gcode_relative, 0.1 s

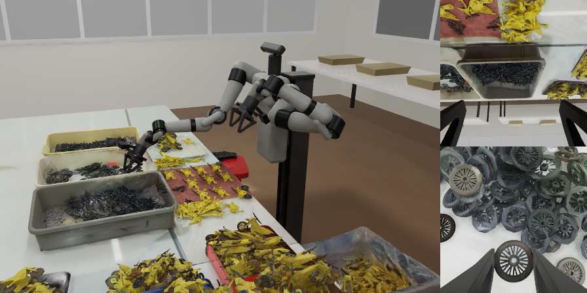R 674 -132 54, 61 18 -77, 34 -94 5, 37. L 274 252 337, 56 2 -83, 0 100 2, 89. Camera 854 1709 825, -31 -89 -34, -94 33 0

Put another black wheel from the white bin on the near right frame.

T1 G91 G1 X-0.6 Y0.2 Z15.8 A0.0 B0.0 C0.0 S31.6
